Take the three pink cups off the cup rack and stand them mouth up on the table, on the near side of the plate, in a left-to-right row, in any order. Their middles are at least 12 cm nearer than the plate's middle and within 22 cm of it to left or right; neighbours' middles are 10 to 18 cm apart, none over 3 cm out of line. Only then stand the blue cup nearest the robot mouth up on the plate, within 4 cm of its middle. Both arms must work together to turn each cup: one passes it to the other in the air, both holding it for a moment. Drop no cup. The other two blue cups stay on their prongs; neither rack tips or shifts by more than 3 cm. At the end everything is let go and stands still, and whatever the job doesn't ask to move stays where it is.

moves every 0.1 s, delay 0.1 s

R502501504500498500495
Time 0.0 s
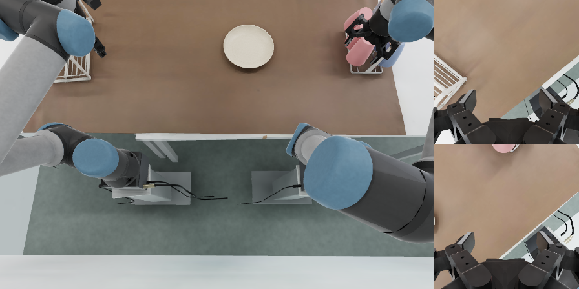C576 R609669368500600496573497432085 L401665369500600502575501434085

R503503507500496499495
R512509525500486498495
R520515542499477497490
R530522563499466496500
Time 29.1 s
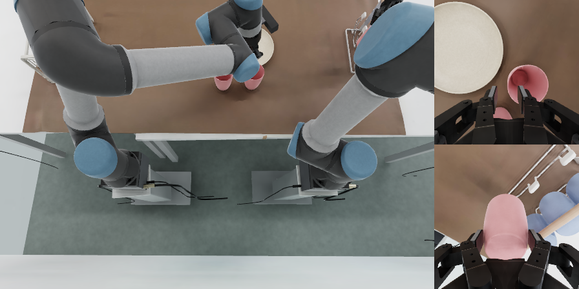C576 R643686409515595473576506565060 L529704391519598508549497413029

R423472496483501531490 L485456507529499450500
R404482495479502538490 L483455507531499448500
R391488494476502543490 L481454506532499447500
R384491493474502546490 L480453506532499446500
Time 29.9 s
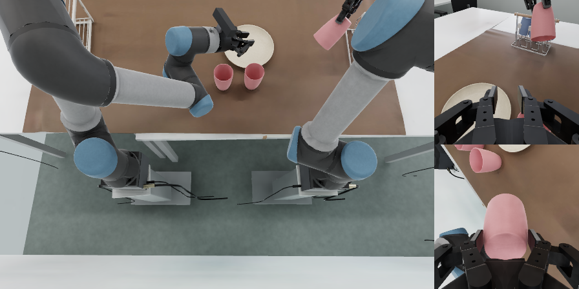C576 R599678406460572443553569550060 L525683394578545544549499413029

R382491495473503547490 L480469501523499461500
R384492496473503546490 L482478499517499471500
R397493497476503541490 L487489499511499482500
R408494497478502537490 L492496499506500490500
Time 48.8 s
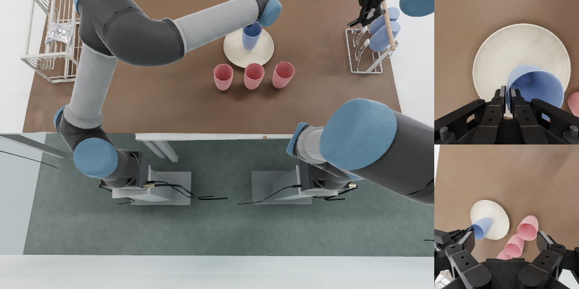C576 R594659399466592522546536419084 L528712433500600500550500413005

hold
hold
hold
hold
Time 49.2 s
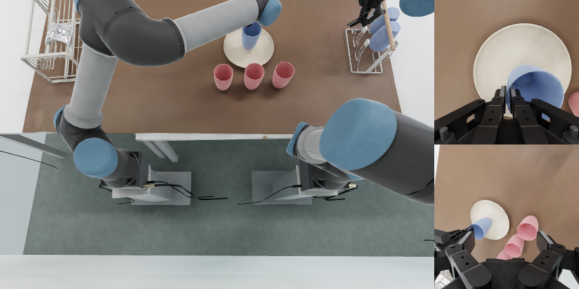C576 R594659399466592522546536419084 L527712434500600500550500413005

L500501499
L500503499
L500508499
L500514500499500499495
L500517500
L500519500498500498495
L499516500
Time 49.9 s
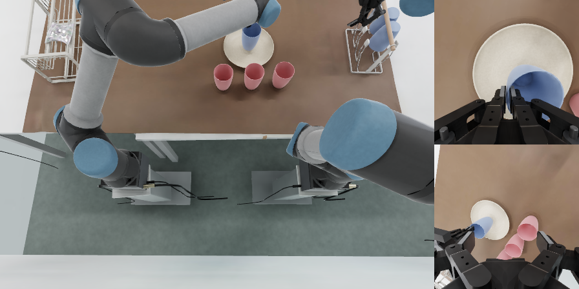C576 R594659399466592522546537419084 L528714434501600499550499413005

L499513499
L499509499
L499507499
L499505499
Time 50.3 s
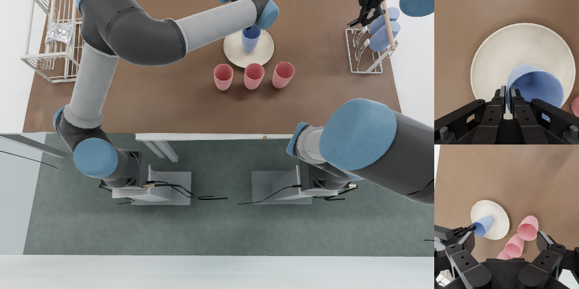C576 R594659399466592522546537419084 L528717434502600498550498413005

L499504499
L499503499
L499503499
L499502499
hold
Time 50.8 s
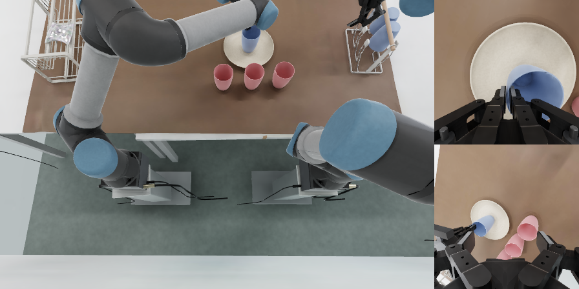C576 R594659399466592522546537419084 L527717434502600498550497413005

hold
hold
L500500500500500500524
L501499500500500500524
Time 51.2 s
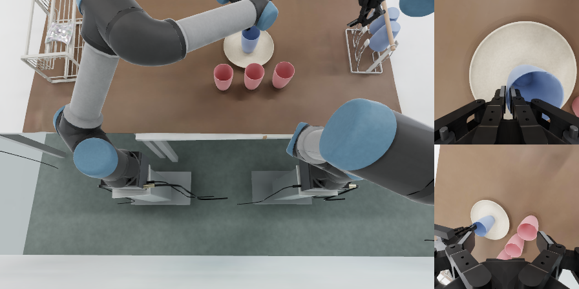C576 R594659399466592522546537419084 L527718434502600498550497413005

L501494500500500500524
L501489500500500500524
L501475500500500500518
L501461500
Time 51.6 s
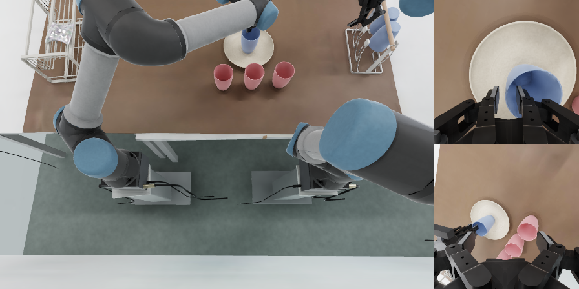C576 R594659399466592522546537419084 L527717434502600498550497413027

L496450495
L491442489
L478443473
L465445458
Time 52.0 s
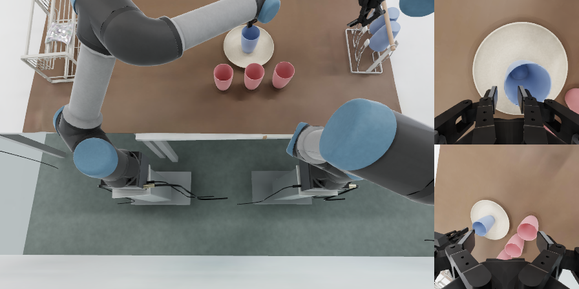C576 R594659399466592522546537419084 L526708433501600497550497413029

L457454448
L451461442
L458471449
L465478458
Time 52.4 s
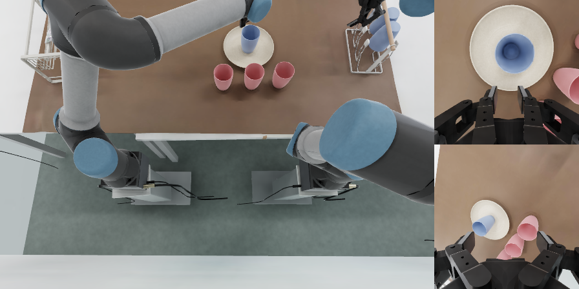C576 R594659399466592522546537419084 L517697422501600497550497413029

L477485471
L486490482
L493493490
L497495494
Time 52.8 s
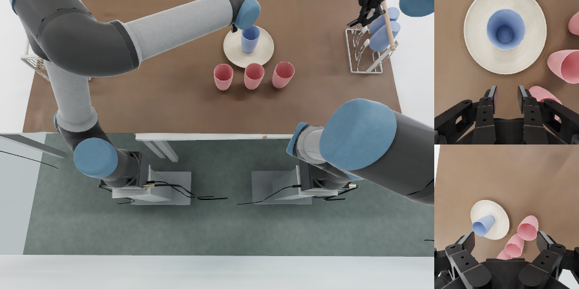C576 R594659399466592522546537419084 L510694414501600497550497413029

L500496497
L501497499
L502499501
L502500502
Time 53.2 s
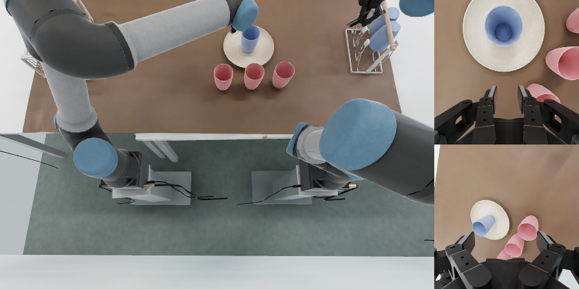C576 R594659399466592522546537419084 L509693413502600498550497413029

L502501502
L502501502
L501501502
hold
hold
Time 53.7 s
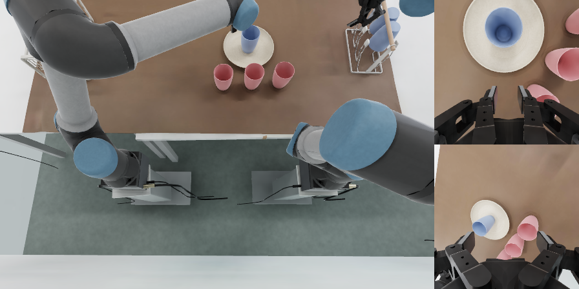C576 R594659399466592522546537419084 L510692413502600498550497413029

hold
hold
hold
hold
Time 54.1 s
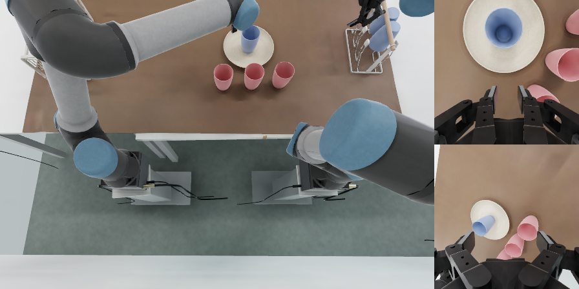C576 R594659399466592522546537419084 L510693413502600498550497413029

hold
hold
hold
hold
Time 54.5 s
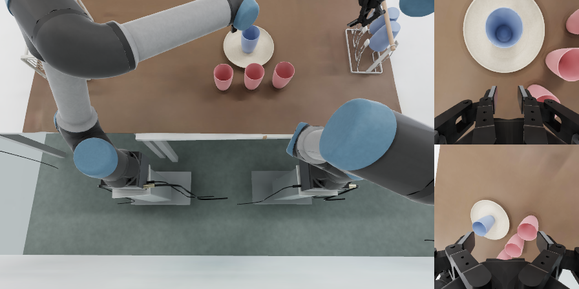C576 R594659399466592522546537419084 L510693413502600498550497413029

hold
hold
hold
hold
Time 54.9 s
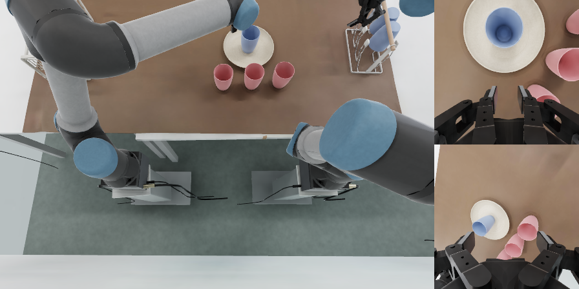C576 R594659399466592522546537419084 L510693413502600498550497413029

done
